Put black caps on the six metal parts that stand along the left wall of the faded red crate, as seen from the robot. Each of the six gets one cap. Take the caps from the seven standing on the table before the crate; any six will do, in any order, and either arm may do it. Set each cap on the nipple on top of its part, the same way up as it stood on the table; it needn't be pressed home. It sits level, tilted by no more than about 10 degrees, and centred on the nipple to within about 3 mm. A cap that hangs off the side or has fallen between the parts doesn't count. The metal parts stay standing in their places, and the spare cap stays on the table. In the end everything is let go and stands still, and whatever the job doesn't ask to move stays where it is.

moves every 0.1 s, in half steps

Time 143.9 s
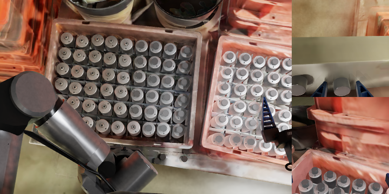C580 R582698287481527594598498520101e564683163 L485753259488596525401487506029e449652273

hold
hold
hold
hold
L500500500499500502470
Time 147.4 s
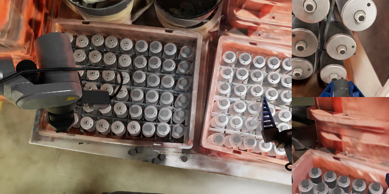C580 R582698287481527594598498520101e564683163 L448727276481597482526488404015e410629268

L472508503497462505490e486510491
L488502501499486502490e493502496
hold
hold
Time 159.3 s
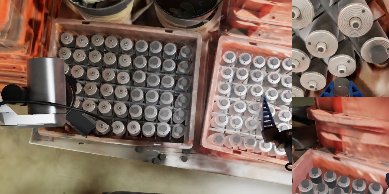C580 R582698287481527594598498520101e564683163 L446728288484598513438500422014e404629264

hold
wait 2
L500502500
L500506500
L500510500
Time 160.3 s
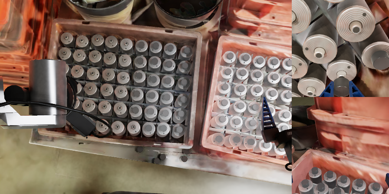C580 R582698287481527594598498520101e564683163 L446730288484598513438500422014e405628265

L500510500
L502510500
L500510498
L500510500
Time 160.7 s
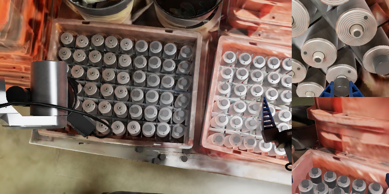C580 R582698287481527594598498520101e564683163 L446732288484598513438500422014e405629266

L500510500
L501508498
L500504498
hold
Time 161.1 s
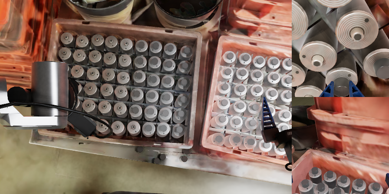C580 R582698287481527594598498520101e564683163 L446733288484598513438500422014e406630266

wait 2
L500502500500500498514
L500502500500500500509
L498500500500498500506
hold
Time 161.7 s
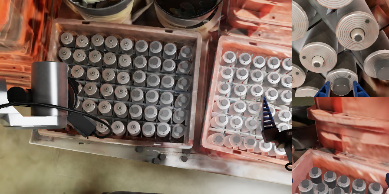C580 R582698287481527594598498520101e564683163 L446733288485598513438500422023e405630266

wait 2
L505470495
L508442492
L536426477498518499500
L558426457495534497500
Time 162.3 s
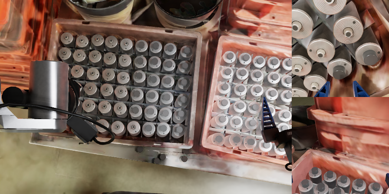C580 R582698287481527594598498520101e564683163 L450722283486598511432499427023e405624265

L539456472500522498500e518462508
L511486495502506500500e512478505
hold
hold
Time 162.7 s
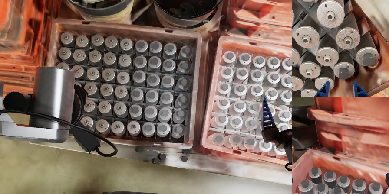C580 R582698287481527594598498520101e564683163 L454718281488598512428500431023e407620266

hold
L519502491498508500500e514502509
L563510464495528497500e543514527
L611516430491552496500e580524542
L632518398488566495500e608532546
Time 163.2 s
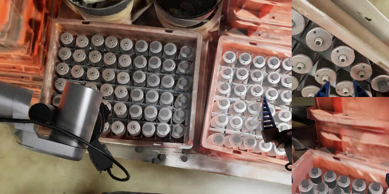C580 R582698287481527594598498520101e564683163 L466721274491599510416498446023e416623271

L626514383488568493500e616532538
L597508390490560494500e603526525
L558504426495538495500e569516512
L522500470498516499500e528506504
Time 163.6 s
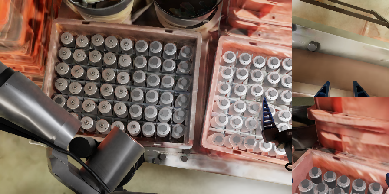C580 R582698287481527594598498520101e564683163 L486723253499600505401500484023e436628277

L505500497
hold
hold
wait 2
L505512505502502500500e506512501
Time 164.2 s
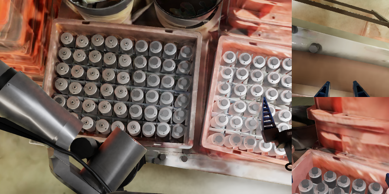C580 R582698287481527594598498520101e564683163 L487723253499600505401500485023e437630277

L517542512506508501500e520544499
L531578517513516503500e538582495
L540600513517522502500e550606484
L544602502519522502500e551608473
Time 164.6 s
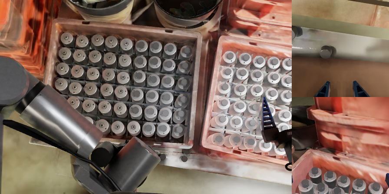C580 R582698287481527594598498520101e564683163 L495739257500599517400501498023e444644275

L539584493517518502500e544594469
L528552487510514500500e529562475
L510522491e510524489
L500506498
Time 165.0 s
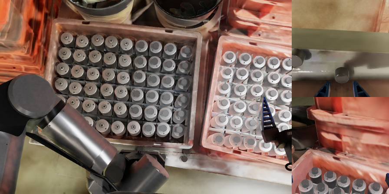C580 R582698287481527594598498520101e564683163 L500748256502597523400500506023e450655271

hold
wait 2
L500504502500500500506
L500508502500500500506
L500508502
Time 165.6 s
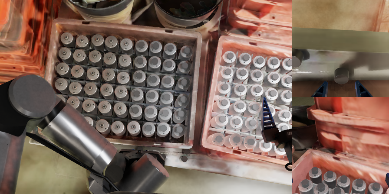C580 R582698287481527594598498520101e564683163 L500748256502597524400500506028e450656271

L500508502e515486505
L501508504e517484504
L499508506
L499508502
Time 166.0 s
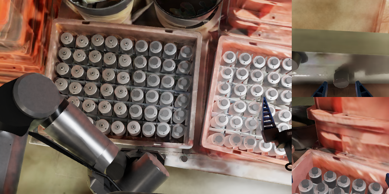C580 R582698287481527594598498520101e564683163 L500750257502597523400500506029e451654272

L500508502
L502508501
L500508502
L500510500
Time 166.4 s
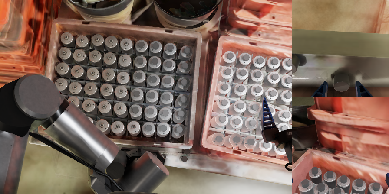C580 R582698287481527594598498520101e564683163 L500752257502597524400500506029e452655271

L500510502
L500510502
L500506500
hold
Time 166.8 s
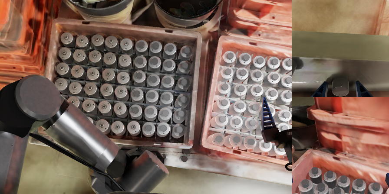C580 R582698287481527594598498520101e564683163 L500754258502597524400500506029e451655271

hold
hold
hold
L502502500500500500471
L502500500500500500471
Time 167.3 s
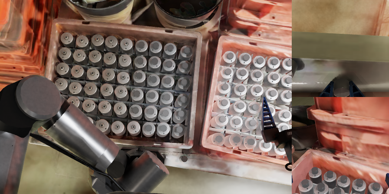C580 R582698287481527594598498520101e564683163 L500754258502597523400500506015e452655271

L500500500500500500485
L500500500500500500486
L500500500500500500486
L500500500500500500486
L499468494
L499436486
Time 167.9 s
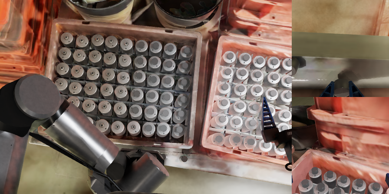C580 R582698287481527594598498520101e564683163 L499750256501597523400500506014e451653272

L481412490494484499490
L461402493485470499490
L453396501485468499490e457396527
L454396499487468497490e458382522
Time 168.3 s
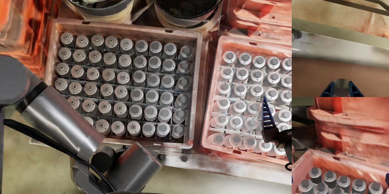C580 R582698287481527594598498520101e564683163 L491730253498599512401499486014e444639276

L458406533498468499490
L461418559502466501490
L477454542504478501490e472440496
L496484517504494499490e498468499
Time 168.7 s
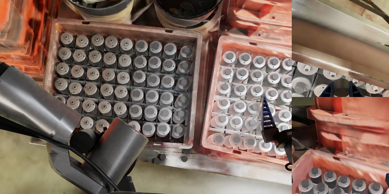C580 R582698287481527594598498520101e564683163 L485717261495599512405499468014e435624277

hold
hold
hold
L493504524500492500490e481504498
L466520590503470497490e436516489
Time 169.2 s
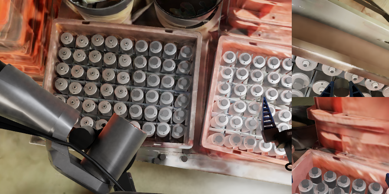C580 R582698287481527594598498520101e564683163 L484717262495599512406499467015e435624277

L412538657508446498490e389526473
L340548680512434505490e370528457
L300546651511438512490e383522448
L338532588507458511490e422512459
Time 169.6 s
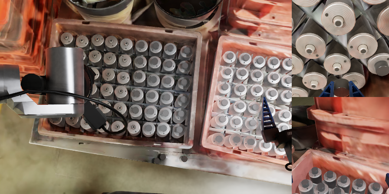C580 R582698287481527594598498520101e564683163 L452726297485597516428500430015e411629269

L427514530503484505490e469504481
L487504505
hold
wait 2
L502504500
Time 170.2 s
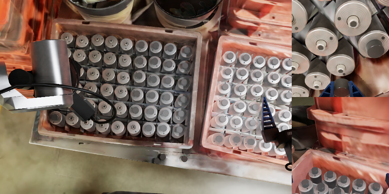C580 R582698287481527594598498520101e564683163 L447727299483597517431500428015e407629267

L500508500
L500510500
L500510500
L500510500e510490506
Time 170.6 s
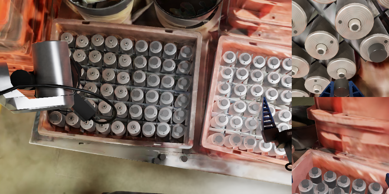C580 R582698287481527594598498520101e564683163 L447729299483597517431500428015e408630267

L500510500e510488506
hold
L500504500
L500506500
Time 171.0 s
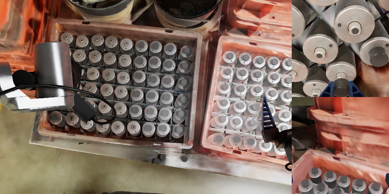C580 R582698287481527594598498520101e564683163 L447730299483597517431500428015e409629268

L500510500
L500510500
L500510500
L500510500
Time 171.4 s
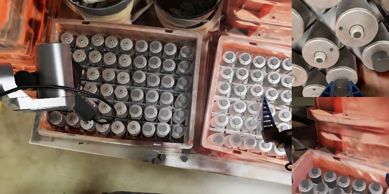C580 R582698287481527594598498520101e564683163 L447732300483597517431500428015e409630268

L500508498
hold
hold
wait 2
L500500500500498500514
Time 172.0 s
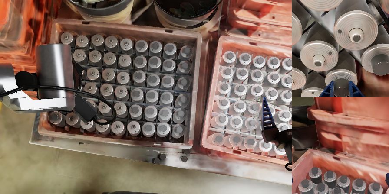C580 R582698287481527594598498520101e564683163 L447733299483597517431500428015e409630268

L500500500500498500509
L500500500500500500506
hold
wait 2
L505470495
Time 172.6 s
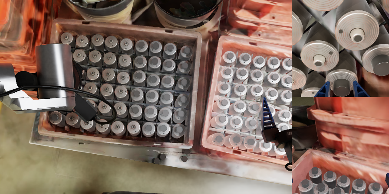C580 R582698287481527594598498520101e564683163 L447732299483597516431500427023e409630268

L510442489
L535426475497516497500
L555424454493532496500
L538454470497520497500e509460502
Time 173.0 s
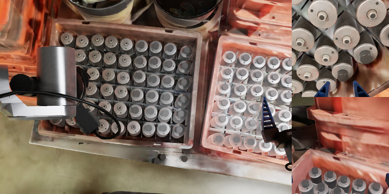C580 R582698287481527594598498520101e564683163 L454719292487598515423499436023e409623268

L512484497e507478502
L496498501
hold
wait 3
L517500494498504500500e512502505
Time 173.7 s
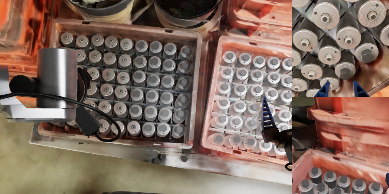C580 R582698287481527594598498520101e564683163 L455719292487598515422499438023e411621269

L557508472496516499500e538510520
L607514441493530496500e570522535
L639516409490540494500e596530539
L647514385488546493500e616536536
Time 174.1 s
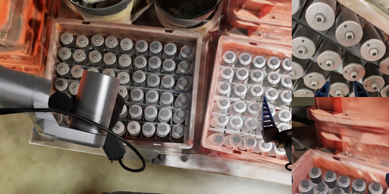C580 R582698287481527594598498520101e564683163 L477722277493599511410499456023e425625274

L635510369488548495500e621536524
L610506369488544495500e614532514
L582502388491536496500e591526503
L545498430495522497500e557516499
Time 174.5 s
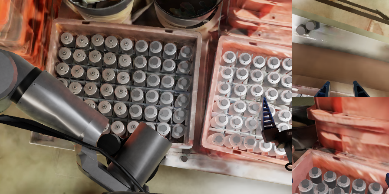C580 R582698287481527594598498520101e564683163 L497723255498600506402499481023e445631277

L518498471498510499500e522504499
L503500497
hold
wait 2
L506506501500504500500e504508499
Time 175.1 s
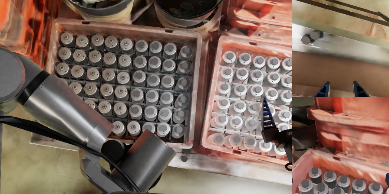C580 R582698287481527594598498520101e564683163 L499723251499600505401500486023e448633277

L517524502500514500500e508526498
L527548500500524498500e513552493
L532568496500532498500e516570488
L535580492500538500500e520580481
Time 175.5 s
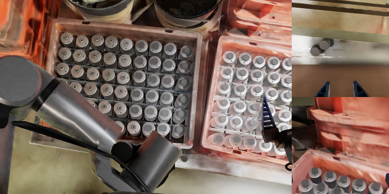C580 R582698287481527594598498520101e564683163 L504731252501600505400501503023e450641276

L534580486500538502500e523582474
L529572483500534502500e520574473
L523558484500528502500e514558474
L512536489500516502500e508536484
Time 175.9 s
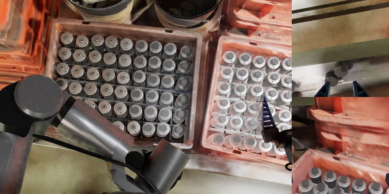C580 R582698287481527594598498520101e564683163 L511747250502600506405500530023e455656271

L502514493e502514493
hold
hold
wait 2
L500504500500500500505
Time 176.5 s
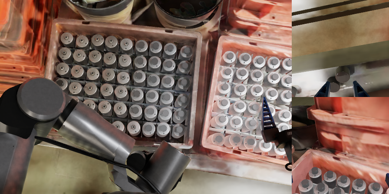C580 R582698287481527594598498520101e564683163 L512748249502600506405500531024e455657270

L500508500500500500505
L502510500e514482505
L502510500e516476508
L501508506
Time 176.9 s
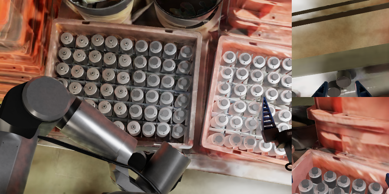C580 R582698287481527594598498520101e564683163 L512750249502600506405500531028e457655270

L501508504
L500506500
L500506500
L502508500
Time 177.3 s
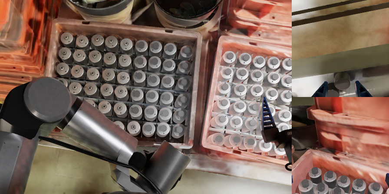C580 R582698287481527594598498520101e564683163 L512751250501600506405499531028e457655270

L502510500
L502510500
L500510500e504498501
L502510500
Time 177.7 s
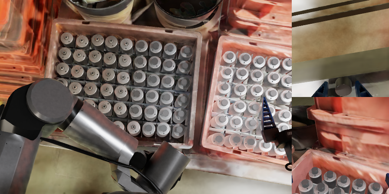C580 R582698287481527594598498520101e564683163 L512753249502600506405500531028e458656270

L500506502
hold
hold
hold
hold
